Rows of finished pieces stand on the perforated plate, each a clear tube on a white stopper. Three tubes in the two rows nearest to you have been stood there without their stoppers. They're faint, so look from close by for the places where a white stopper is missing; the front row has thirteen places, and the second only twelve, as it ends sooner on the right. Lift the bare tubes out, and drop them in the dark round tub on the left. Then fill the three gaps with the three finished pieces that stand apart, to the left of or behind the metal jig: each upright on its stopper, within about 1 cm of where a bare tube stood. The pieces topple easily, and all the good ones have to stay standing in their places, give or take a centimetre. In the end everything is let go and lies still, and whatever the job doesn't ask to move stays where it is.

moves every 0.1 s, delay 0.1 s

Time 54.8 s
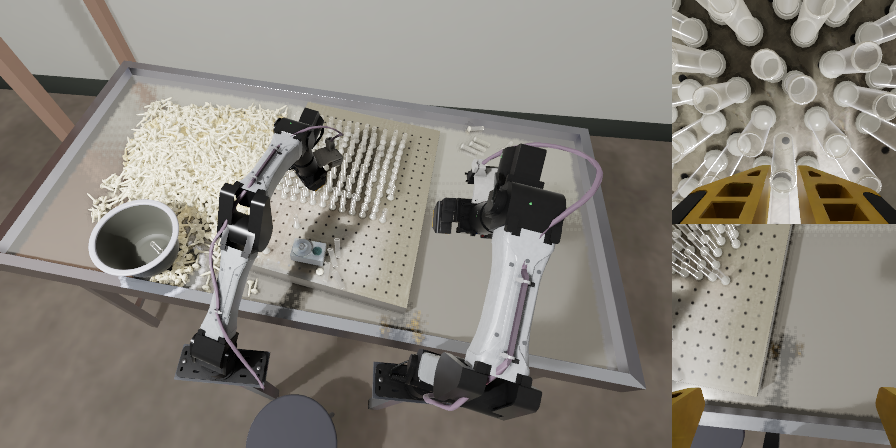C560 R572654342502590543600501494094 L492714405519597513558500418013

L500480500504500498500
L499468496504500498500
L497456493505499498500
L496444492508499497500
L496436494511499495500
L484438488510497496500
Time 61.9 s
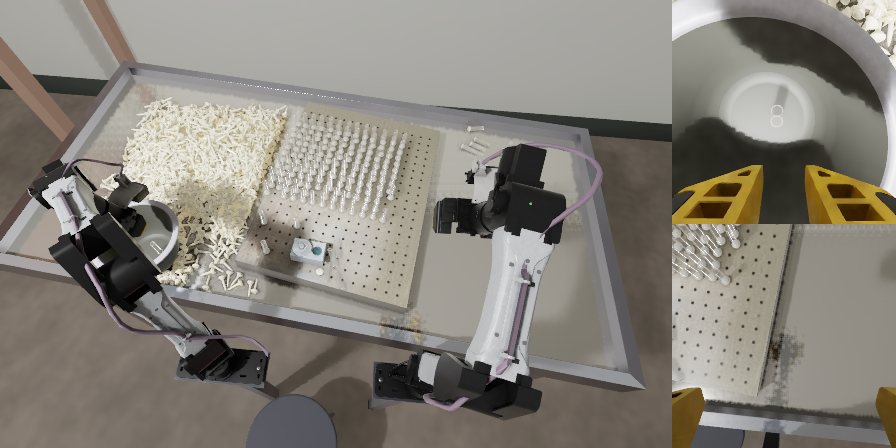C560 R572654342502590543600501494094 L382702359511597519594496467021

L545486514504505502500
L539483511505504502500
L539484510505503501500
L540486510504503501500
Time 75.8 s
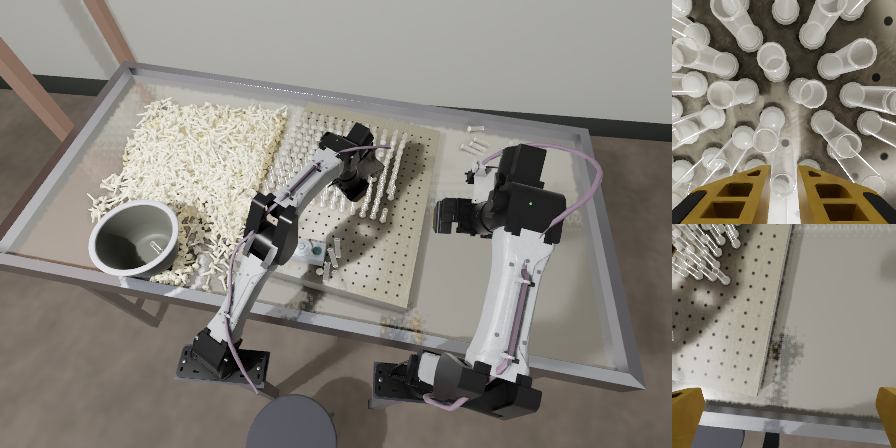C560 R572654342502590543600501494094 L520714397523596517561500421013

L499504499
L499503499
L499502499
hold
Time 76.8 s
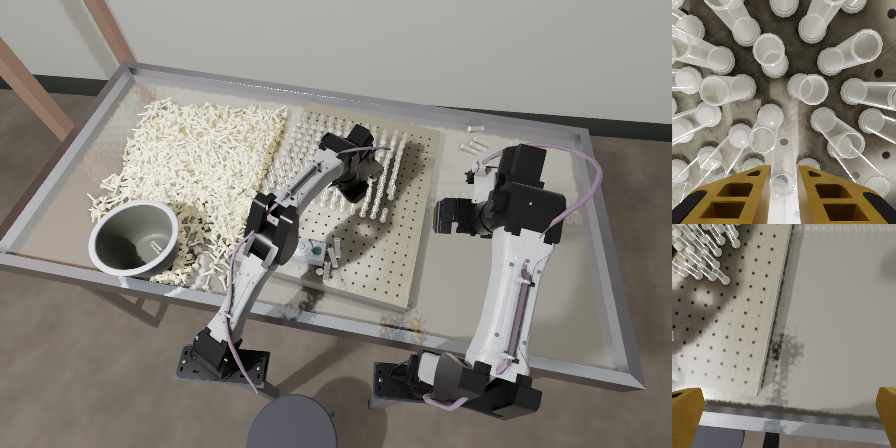C560 R572654342502590543600501494094 L520715396522596515561499421013

L499462499505500496500
L497450496506500496500
L495436494508500494500
L494426495510500493500
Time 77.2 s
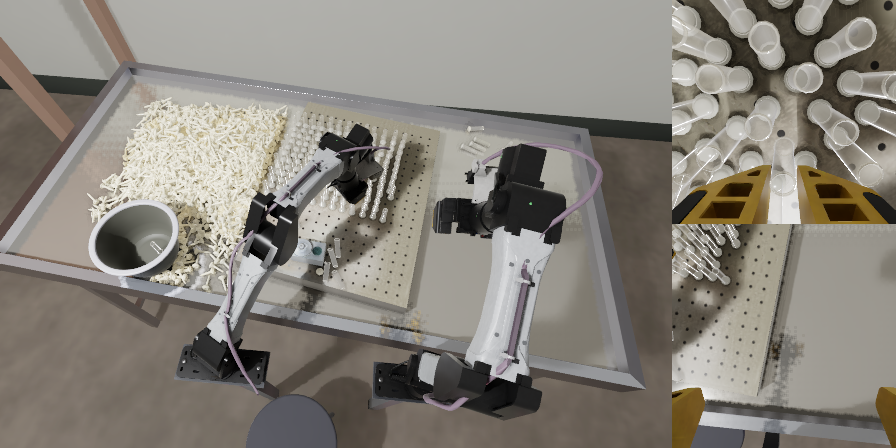C560 R572654342502590543600501494094 L519713395522597515561498421013

L482427492510499493500
L471433489509497494500
L461449490507495495500
L454462495506494496500
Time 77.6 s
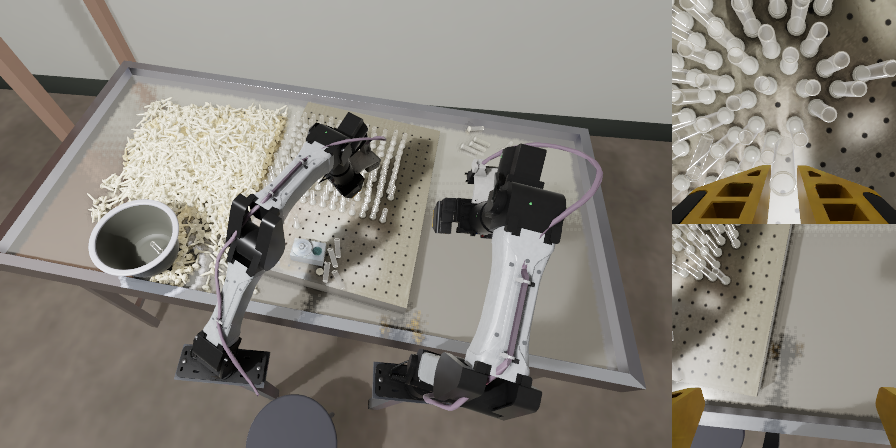C560 R572654342502590543600501494094 L514698390525595520562500421013

L452473496505494497500
L467479497504496498500
L468479496504497498500
L466478495505496498500
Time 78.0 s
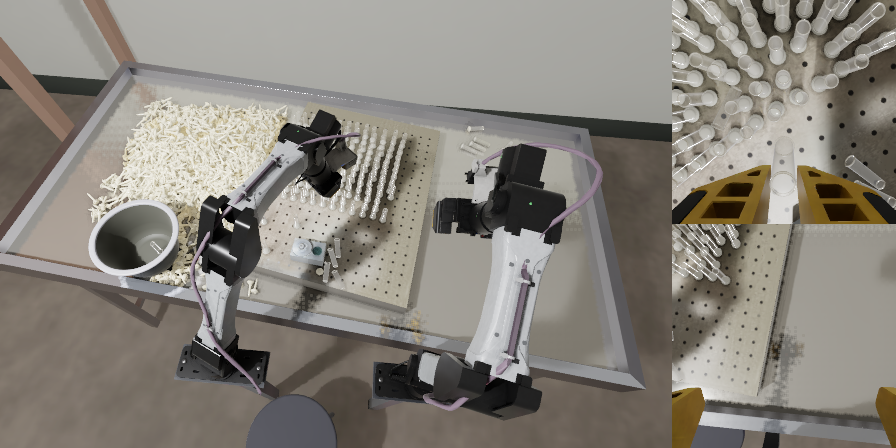C560 R572654342502590543600501494094 L501695388524595521567500426013

L457476494505495498500
L467474498506496497500
L467475498506497497500
L465479496505497498500
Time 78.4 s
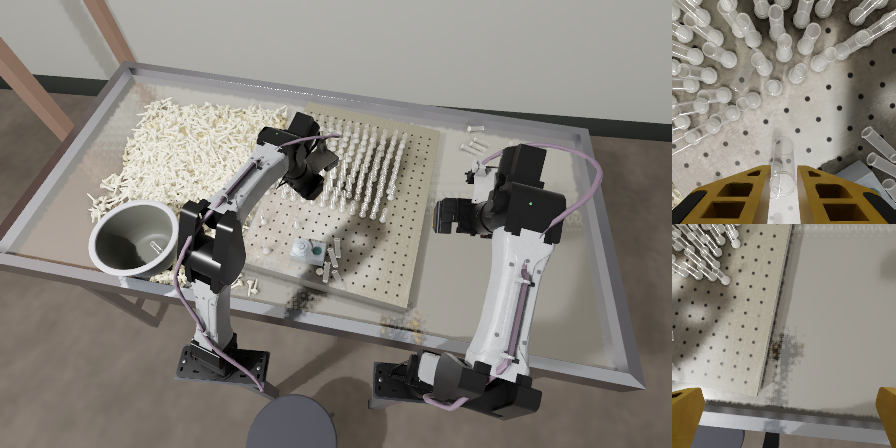C560 R572654342502590543600501494094 L490694385522595521571499430013

L457481493505496498500
L468479497506497498500
L468478496506497498500
L466480495505497498500
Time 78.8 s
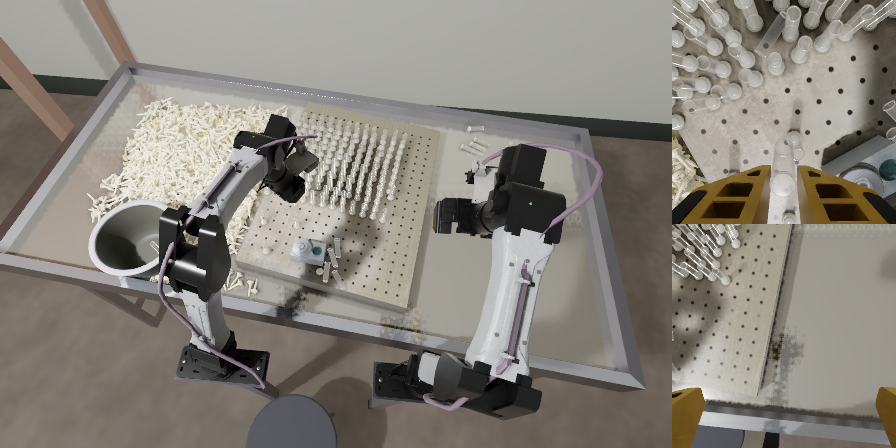C560 R572654342502590543600501494094 L478694382521595522575498434013

L457482493505496499500
L468481496505497499500
L469481495505497499500
L466483493505497499500
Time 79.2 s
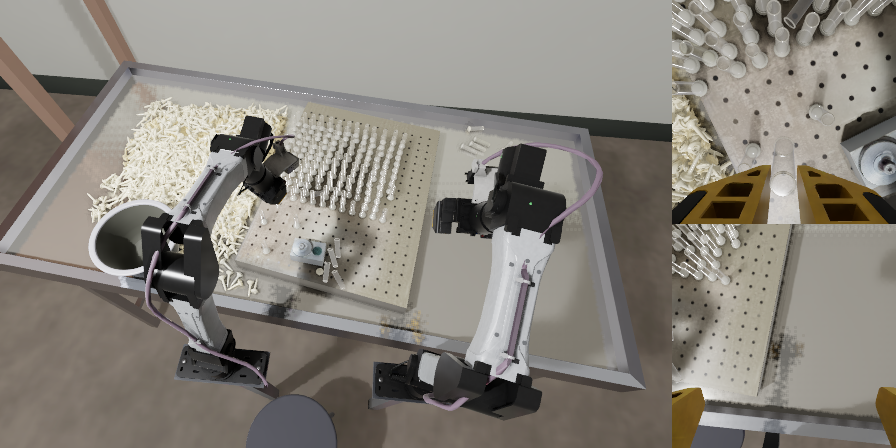C560 R572654342502590543600501494094 L467693380520595523579498438013

L457484491504496500500
L467483493505497500500
L469483493505498500500
L466485491504498500500
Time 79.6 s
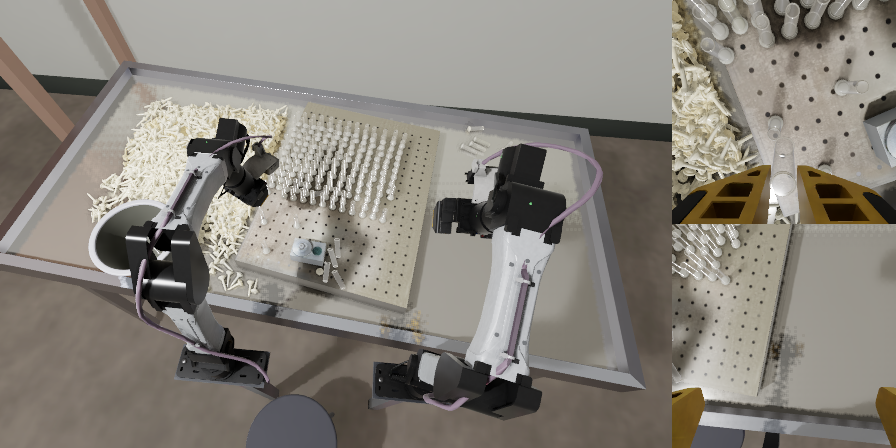C560 R572654342502590543600501494094 L456692378519595523582498443013

L457486490504496500500
L468485493504498500500
L470485492504499500500
L467485492504498500500
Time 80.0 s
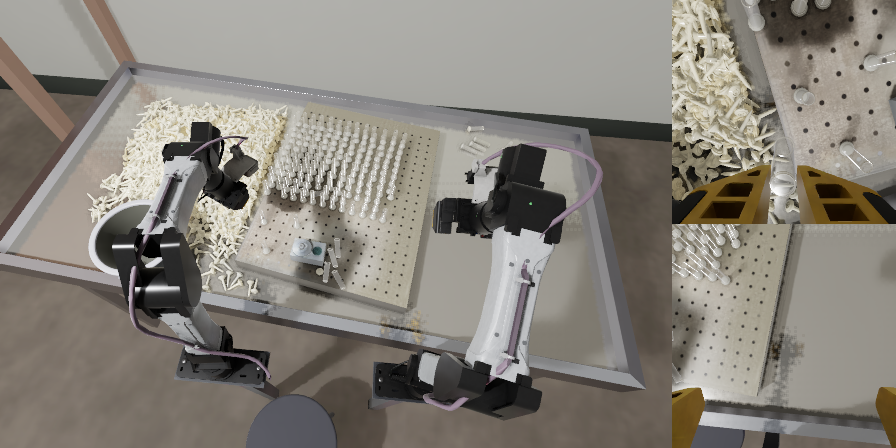C560 R572654342502590543600501494094 L444692375518596523585497448013

L458485491504497501500
L469485492505498501500
L470485492505499501500
L467485491505498501500
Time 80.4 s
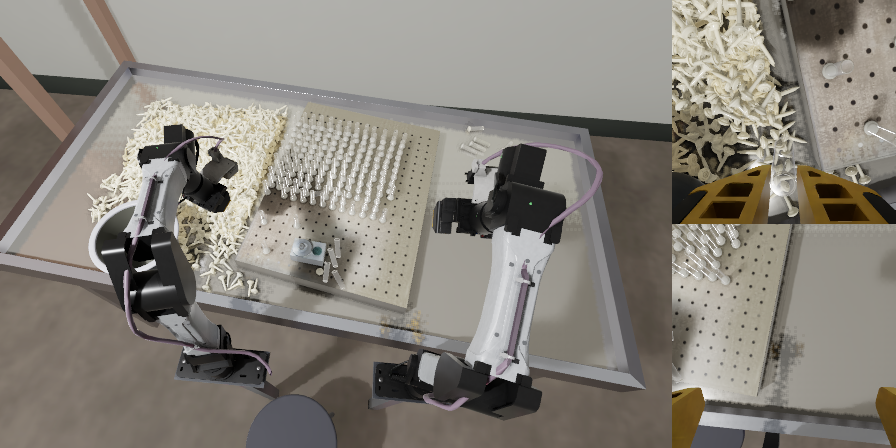C560 R572654342502590543600501494094 L433692373517596523588496452013

L459486490504496501500
L470485493504498501500
L471485494505499501500
L467484495505498501500
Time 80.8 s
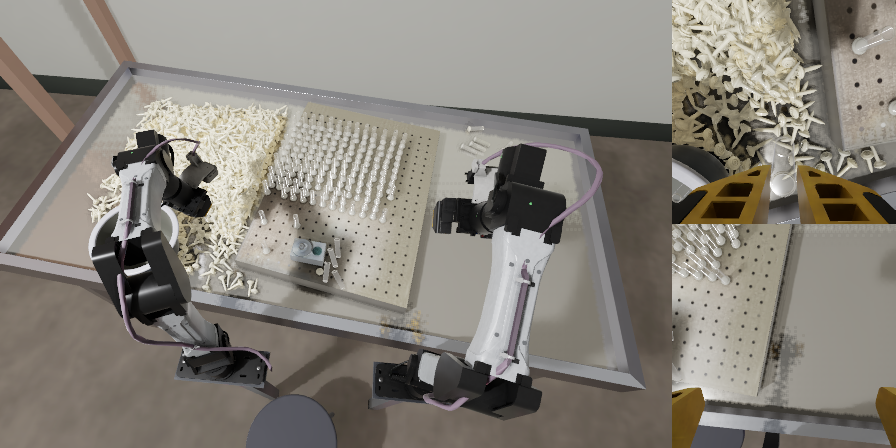C560 R572654342502590543600501494094 L422693369516596522590495457013

L457484495505497502500
L467484499505498503500
L467486501505499503500
L465489499504498502500
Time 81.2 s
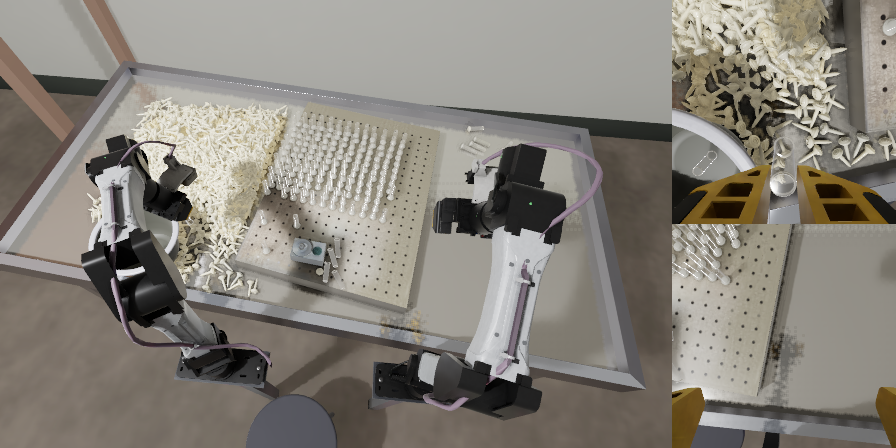C560 R572654342502590543600501494094 L412691365514596523592496462013

L455489497503496502500
L466489499504498502500
L467492500504499502500
L465495499504500502500
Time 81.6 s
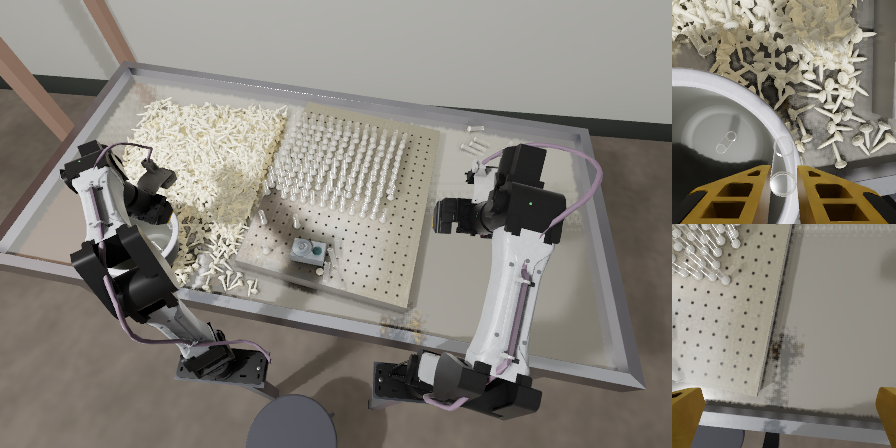C560 R572654342502590543600501494094 L400692363513596523594495467013

L459498498504499502500
L467497498503500503500
L474498500504501503500
L478499502505502503500
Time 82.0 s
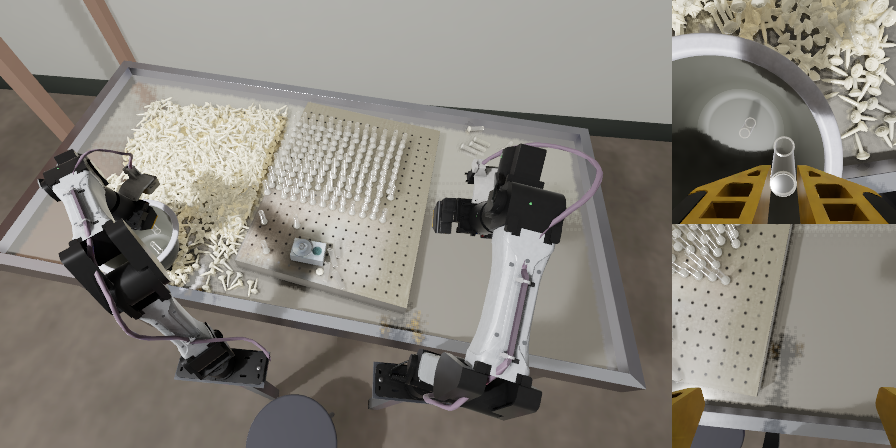C560 R572654342502590543600501494094 L390695360513596523595494469013

L478500502505501503500
L480501501504501502500
L484500502503501502500
L486499502504502502500
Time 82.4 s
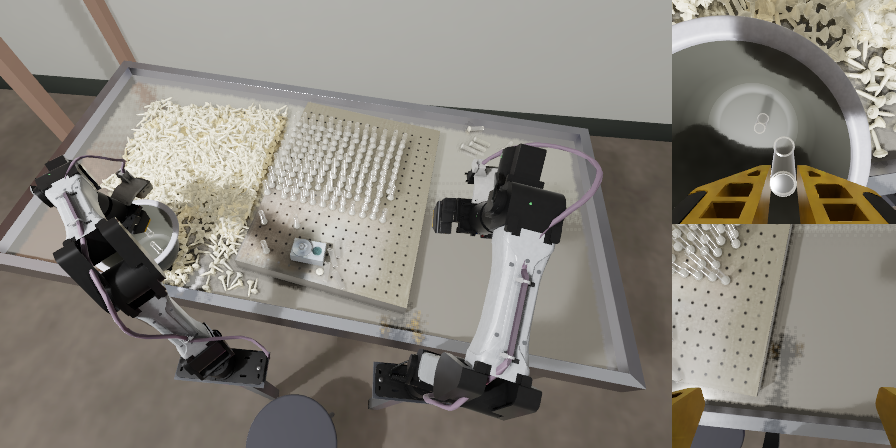C560 R572654342502590543600500494094 L385698359513596523595495469013

L487497503504501502500
L487497502504501502500
L487498502503501502500
L487498502503501502500
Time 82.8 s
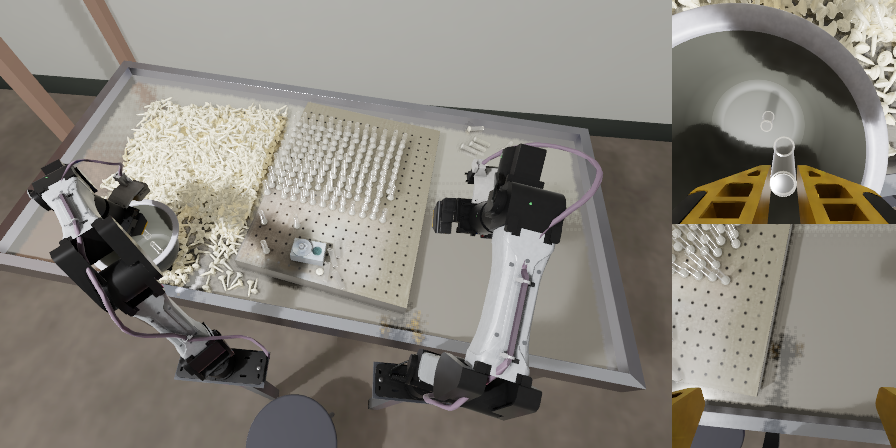C560 R572654342502590543600500494094 L383700359513596524595495469013

L489496503504501502500
L490493503504500503500
L492492503504500503500
L494492503503500502500
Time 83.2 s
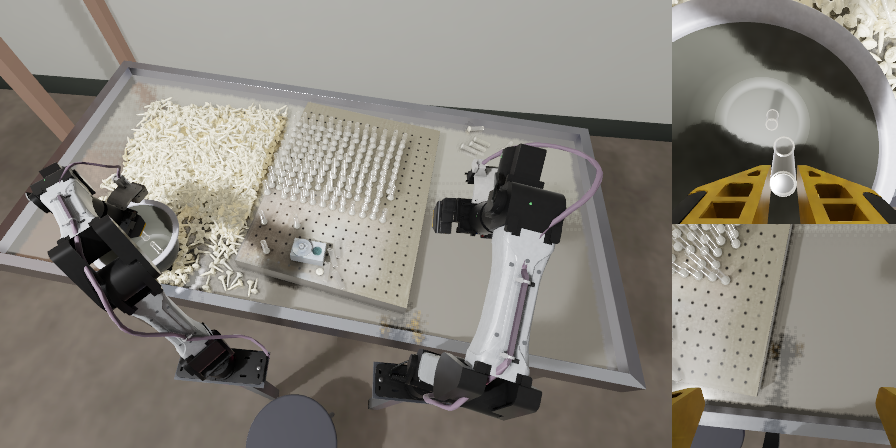C560 R572654342502590543600500494094 L382701359513596524595495468013

L494492503503500502500
L494492502503500502500
L494492502503500502500
L495492503503500502500
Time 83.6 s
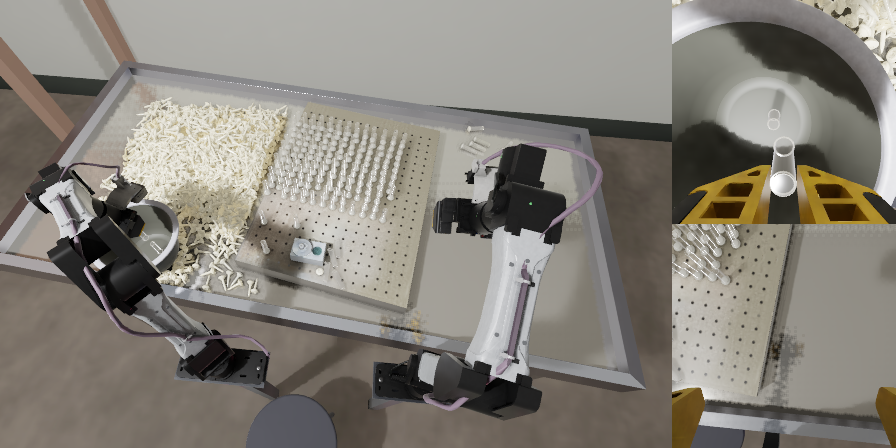C560 R572654342502590543600500494094 L381701358513596524595495468013

L497492504503500502500
L499494503
L500496501
L500496500
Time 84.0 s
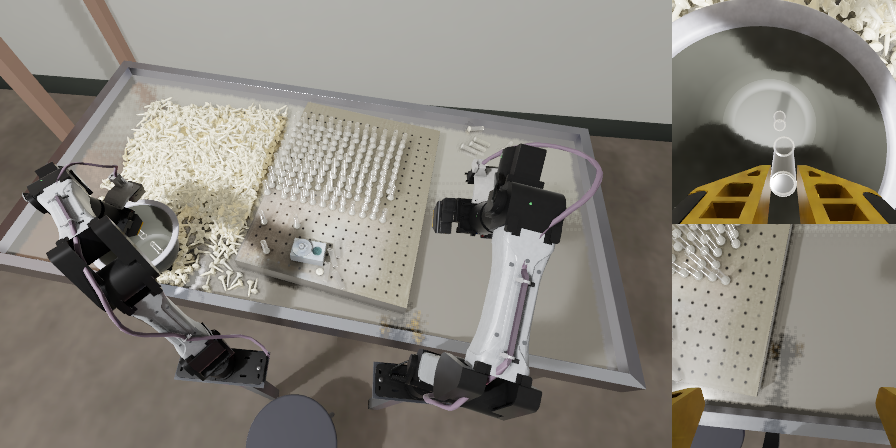C560 R572654342502590543600500494094 L380700359512596526595497468013

L500496500
L500496500
L500496500
L500496500
L500497500
L500498500
hold
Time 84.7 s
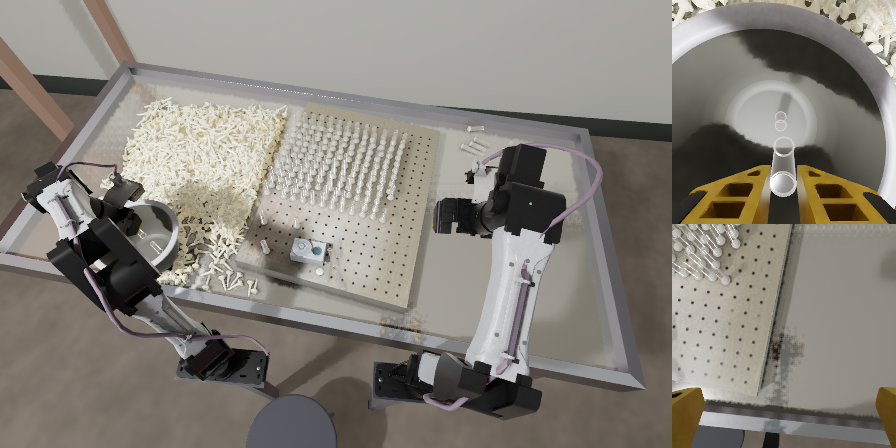C560 R572654342502590543600500494094 L380700359511596526595498468013

hold
hold
L500500500500500500510
L500500500500500500510
